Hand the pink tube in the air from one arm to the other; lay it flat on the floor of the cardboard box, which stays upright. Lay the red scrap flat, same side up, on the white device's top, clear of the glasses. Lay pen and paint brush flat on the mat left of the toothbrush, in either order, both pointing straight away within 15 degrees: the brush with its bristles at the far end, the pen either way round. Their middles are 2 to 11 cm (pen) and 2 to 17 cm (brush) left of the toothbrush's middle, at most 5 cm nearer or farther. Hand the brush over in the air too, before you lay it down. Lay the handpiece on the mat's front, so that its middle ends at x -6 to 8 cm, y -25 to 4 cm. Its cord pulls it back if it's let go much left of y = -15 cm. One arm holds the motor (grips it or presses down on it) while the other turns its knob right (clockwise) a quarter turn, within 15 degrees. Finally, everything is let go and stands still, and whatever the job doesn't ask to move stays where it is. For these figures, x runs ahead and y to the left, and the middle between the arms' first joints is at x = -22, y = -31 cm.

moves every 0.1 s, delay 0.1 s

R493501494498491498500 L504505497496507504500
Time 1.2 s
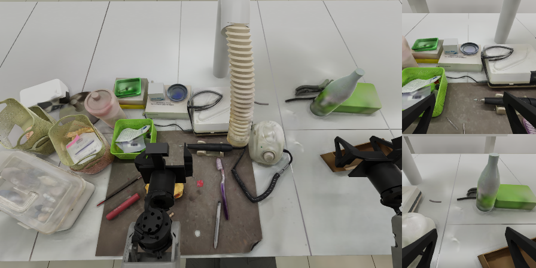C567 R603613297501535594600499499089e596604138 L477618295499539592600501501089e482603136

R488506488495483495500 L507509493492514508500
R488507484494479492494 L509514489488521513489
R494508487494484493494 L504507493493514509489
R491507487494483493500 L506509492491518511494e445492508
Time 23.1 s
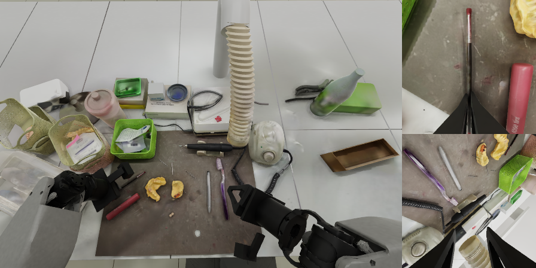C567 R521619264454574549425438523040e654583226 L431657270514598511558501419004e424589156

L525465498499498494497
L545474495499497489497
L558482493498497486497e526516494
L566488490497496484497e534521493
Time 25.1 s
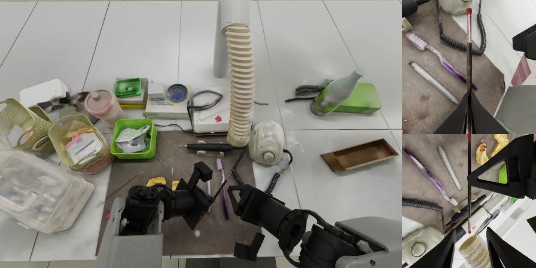C567 R521619264454574549425438523040e654583226 L508634260569571510557454432004e464605147

hold
hold
hold
R494512508501502500489
R487524516501503501489
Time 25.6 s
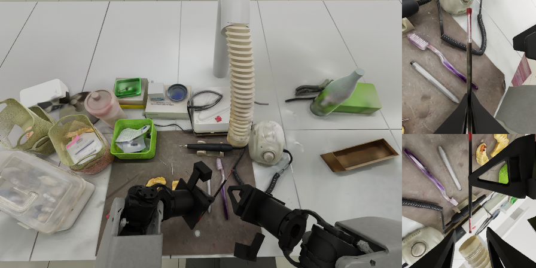C567 R520619265454574549425438523038e653584226 L508634260569571511558454432004e464605147

R485526517501503501492
R487522512
R493512505 Le507502500
R498505501 Le507502500
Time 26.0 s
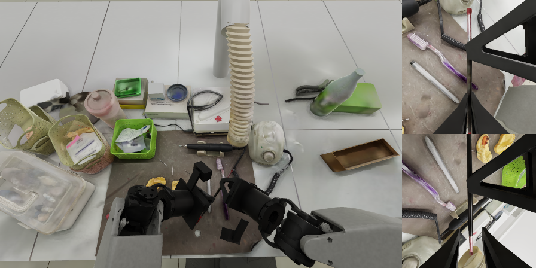C567 R516628271455573552426437524029e648587227 L507634260569572510558454432004e464605147

R501502499499500500471
R501501499499500500471 L502500500
R501501499500500499486
hold
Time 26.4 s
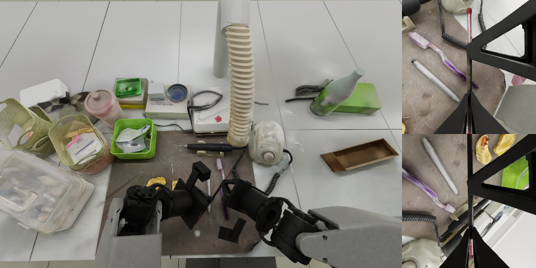C567 R515628271455573551426437524005e647587227 L507634260569572510558454433004e465605147

hold
hold
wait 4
L500500500500500500526
L500500500499500500526
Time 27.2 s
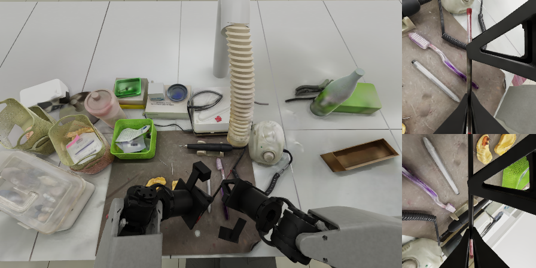C567 R515628271455573551425438524005e647587227 L507634260569572511558454432007e465605147

L500500500499500500520
hold
hold
hold
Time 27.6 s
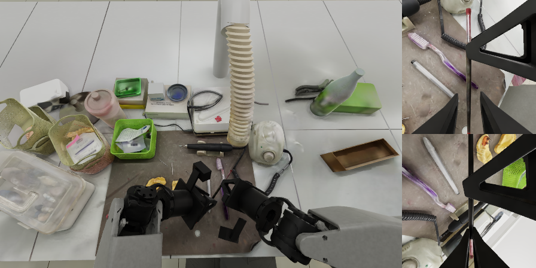C567 R515628271455573551426438524005e647587227 L507634260569571510558454432029e465605147

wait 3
L491491498
L482482497
R495508502495496496496 L463487496503500503500
R490515505490492491496 L453496495506500505500e472488487
R483522510485488485496 L446508490506502507500e465483482
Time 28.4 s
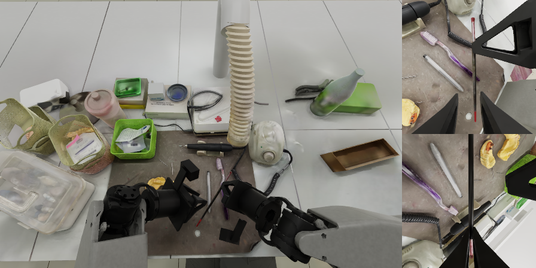C567 R515631270457578545422442524005e645587229 L498629260568572512558456431029e463604146

R477522517483486483496 L439515488505502510500
R474522518482485483496 L439517490506502510505
R473523518482485483496 L443516489506502509505
R476523514483486484496 L444516488505502508500e476482483
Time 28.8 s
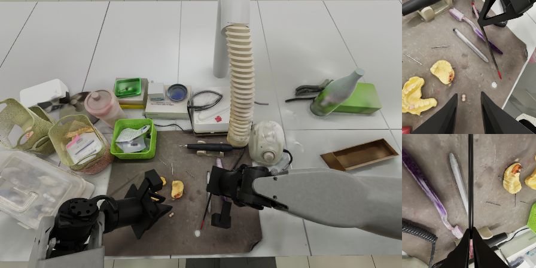C567 R509642274472595515407470519005e630586243 L475633257559579518561471426032e452598140

R481514510489490490496 L467511492503501505500e480486489
R480515510488489489496 L463510493503501506500
R484521507486489487496 L454511493505502507500
R486530511486489485496e443497514 L441514492507501509500
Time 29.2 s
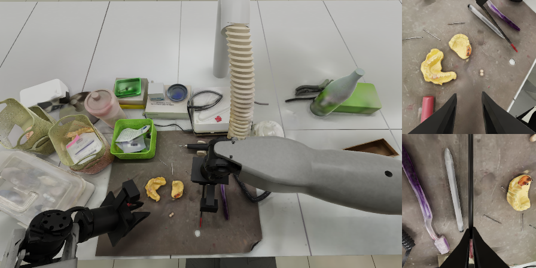C567 R503650277489599493401489508005e613585252 L459637254553582522561481423033e446593135

R484520506492493493496 L438518489506501510505
R489514502498498498496 L443516489506502508505e487487490
R496508498 L452513492505501507500
R504506500 L459511492503501506500
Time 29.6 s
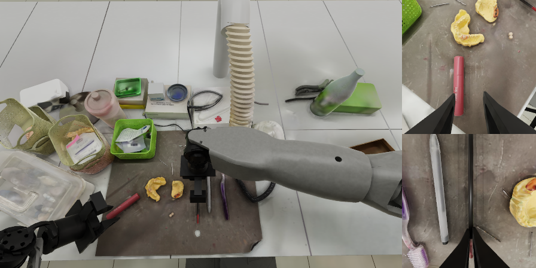C567 R497657279499599484400499500005e600585255 L436643251544585529561495421037e442590132

R503502500 L478506496502501503500
Re501496504 L492503498
Re501496504
hold
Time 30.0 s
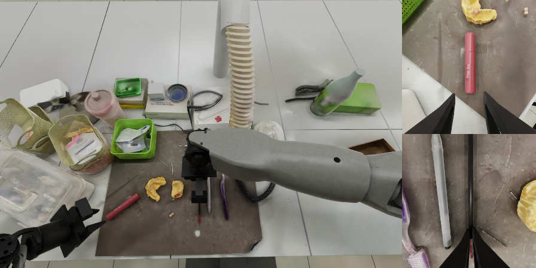C567 R498658279500599484400500500005e600585255 L427645249540586530561499421037e440588131

hold
hold
hold
hold
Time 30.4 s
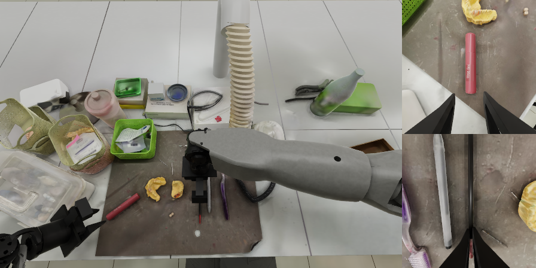C567 R499658279500599484400500500005e600584255 L427645250540586530561500421037e440588131

R500501499499500500514 L505510504
R500501500500500500513 L509521507
R500500500500500500510 L513528508
L512528509500499500500
R501487500 L508521507
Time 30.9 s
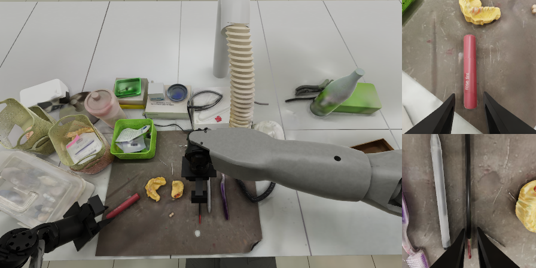C567 R498658279499599483400499500016e600584255 L431652252540586531560500420037e441590133

R501474500 L507515506
R507463495507506509508 L503508504
R512462493512511515508e555494496 L499503502
R517474491510509512505e551496493
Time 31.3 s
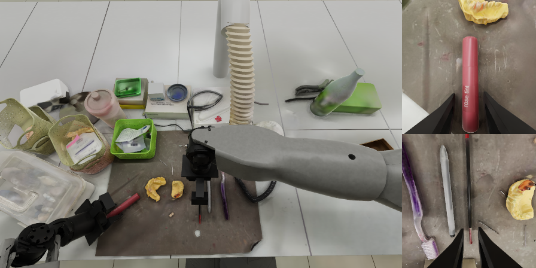C567 R498649278494599488400494504021e606583256 L433657254540586531561500421037e443592135

R525481489510510511510e552500485 L499501499499500500463
R517485491508509510510 L500501499499500500463
R516483484509509513506 L500501499500500500478
R512486489508508511500 L500501499500500500483
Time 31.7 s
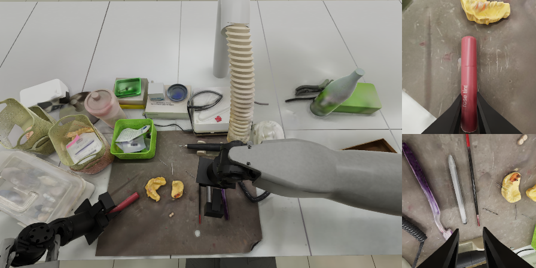C567 R506641275478597504404478515032e624582251 L433657254540586531561500421018e443592135

R515480485509510513510 L500501499499500500483
R514486490507509509510 L500500500500500500483
R518482487510510513506
R514487491507507510500
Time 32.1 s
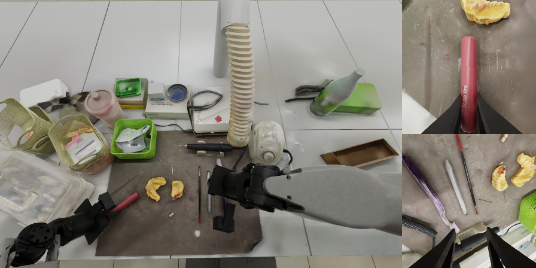C567 R510634271464591520411460523041e637583242 L433657254540586531561501421018e443592135

R517479484510510514510
R524474482514515518509
R523472480514514518511 L500488500
R526484478509512513507 L500476500
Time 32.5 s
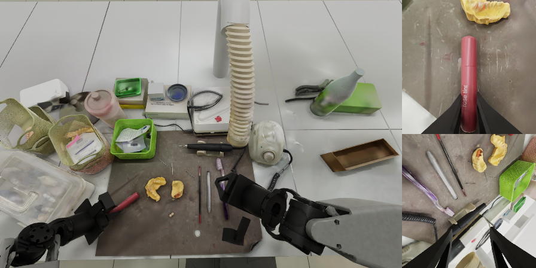C567 R516623268450575543427436527050e650583230 L433657254540586531561500421018e443592135

R514493488505507507500 L513468501499499497490
R504497495502502503500 L527467504500499495490
R499497500 L547475506499499491490
R498496501 L560482507499499489490
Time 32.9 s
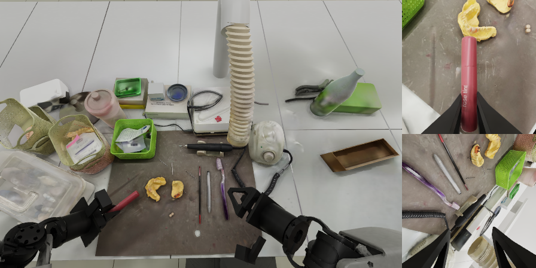C567 R522622263448569551435430529055e658583221 L438647255542585530562497422018e444592134

R498496501 L567487507498498487490
R498497501 L565485509499498487490
R499498501 L562483509499498488490
R499498501 L562483509499498488490
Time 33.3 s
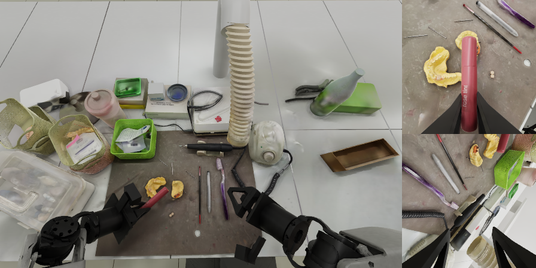C567 R522621263448568551435429529055e658583221 L463643256555579528563484424018e453596134

L563484509499498487490e524509504
L563484509499497487490e526509505
L561484508499497488490
L560484509499497488490
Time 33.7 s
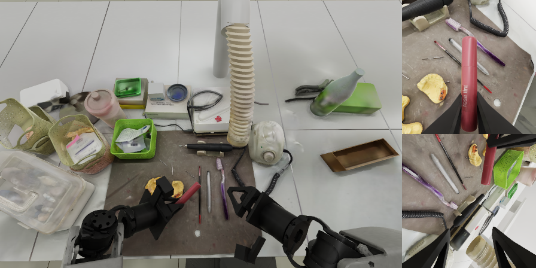C567 R521621263448568551435429529055e657583221 L488638258566570527561470427018e463599136

L553486508499498489490
L545487507499498491490
L523491505500499495490
L506494504
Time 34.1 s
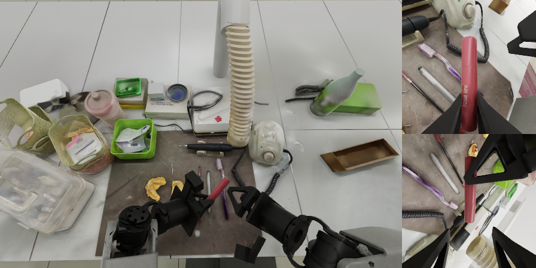C567 R521621263448568551435429529055e657583221 L508635260574561527559461429018e474602137

L499496502
L499497502
L500497501
L500497501
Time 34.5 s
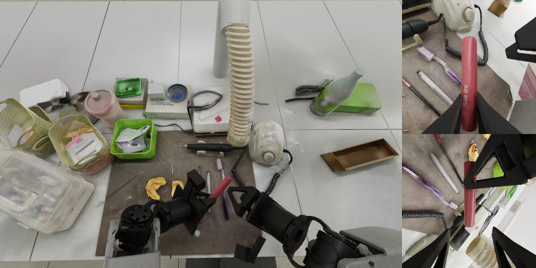C567 R521621263448568551436429528055e657583221 L508634261574561528559460429018e475603137

L500498501
hold
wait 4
R495507504500500500493
R489514508500500500493
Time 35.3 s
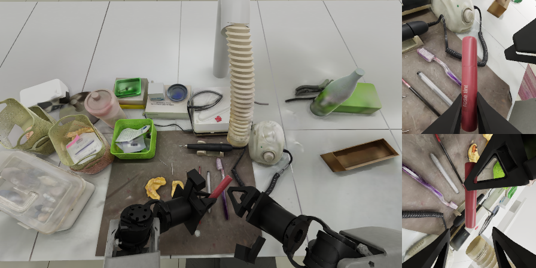C567 R521621263448568551436429528054e657584221 L508634261575560528558461429018e475603138

R485518512500500500489
R484521512500500499494
R487516510
R490513508 Le509501500
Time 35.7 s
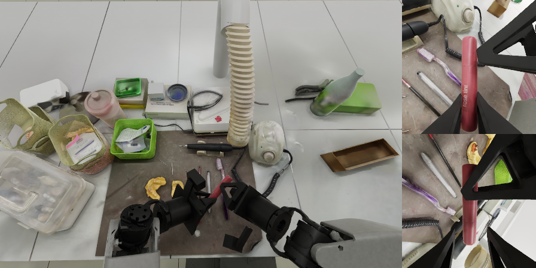C567 R516627267448568552435429528042e652586223 L508634261575560528558461429018e475603138

R495507504 Le510501500
R499503501
R501502500499500500460 L503499499
R501502500499500500460
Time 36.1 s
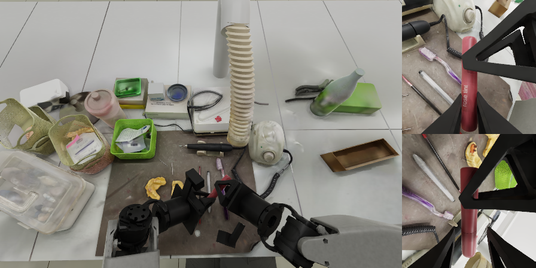C567 R513629269448568552436429528035e649588223 L507634261574560528559460429018e476603138

R501501500500500500473
R500501500500500500483
R500501500500500500483
R500500500500500500483
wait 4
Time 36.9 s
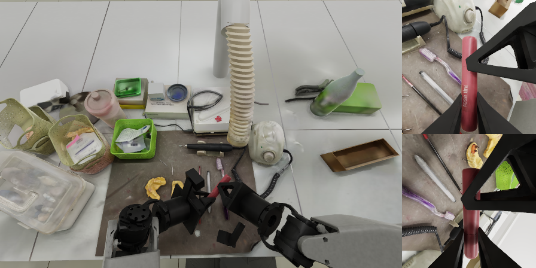C567 R514629269448568551436429529018e649588223 L507634261574561529559461429018e477603138

L500500500500500500526
L500500500500500500526
L500500500500500500522
hold
hold
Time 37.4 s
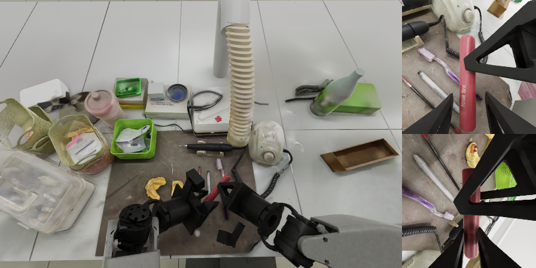C567 R513629269448568551436429528018e649588223 L508633261575560528558461429042e477603138

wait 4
L490493497
L481485493
R516502504497502499490 L482489506508506506500
R532503507494505499490 L487499520515512512500
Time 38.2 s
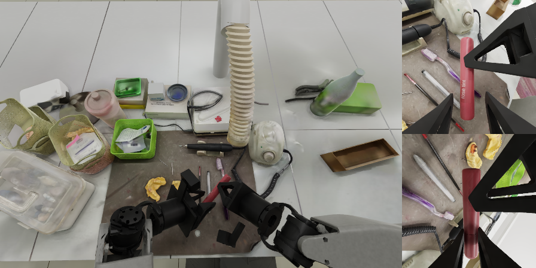C567 R514629269448568551436429529018e650587223 L504630260574560529558463428042e474603138

R554505513491508497490 L496506532520516514500
R564507512489509497490 L497508538522516515500
R567507512488509497490e540475477 L498511539522516516500
R568507512488509496490e538474476 L499511538521517515500
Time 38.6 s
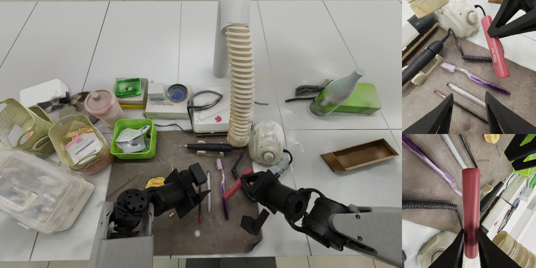C567 R533630275454576547438435545018e661580219 L503632272569565531545496411042e464605147

R567508510488509496490 L498511539521517515500
R566508509488509496490 L497511540522516516500
R567508510488509496490 L497511539522516516500
R567506513488510496490 L498511538521516515500
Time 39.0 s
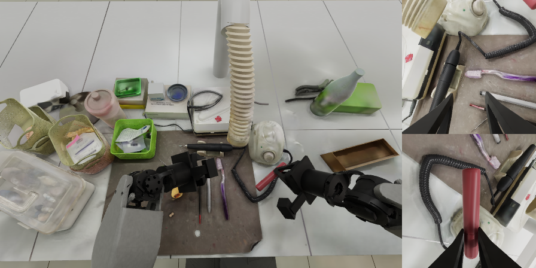C567 R558632279463585538443447562018e674570212 L504637286563569537520532407042e455606159

R568506513488510496490 L497509533517513513500
R568507513488509496490 L497506528514511510500
R568506513488509496490 L497503515508506505500
R567506514488510496490e515478487 L497502505502502502500
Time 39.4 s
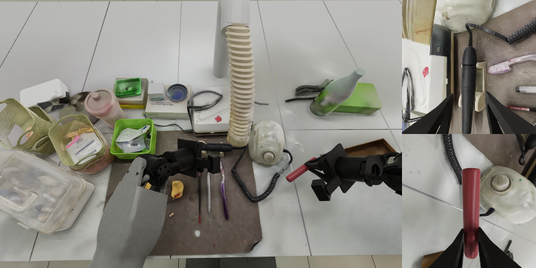C567 R582634284470592527450461577018e684558207 L504640298559569543498554416042e449606168

R567505515489510497490e512481489 L498502499
R566506514489510497490 L498502500
R566510507487509496490 L498501500
R566507511487509496490 L498501500
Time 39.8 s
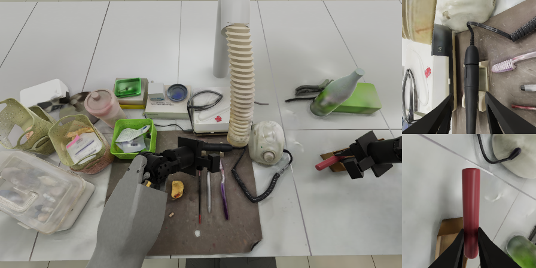C567 R608636289477596514460477588018e688551204 L504640299559569543496555417042e449606169

R565502516489510497490
R565500520490510497490
R557501515491508497490
R547502512492507498490
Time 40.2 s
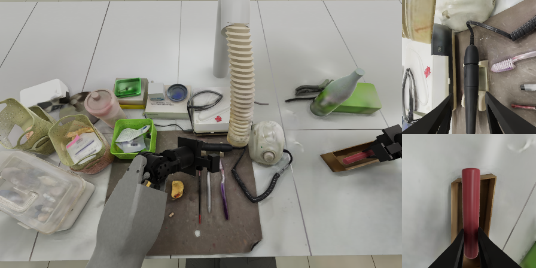C567 R633638294482598500471494595018e690547204 L504640299559569543496555417042e448606169

R524501507496504499490
R507499503e498504499
R497499500e499505498
R497503497
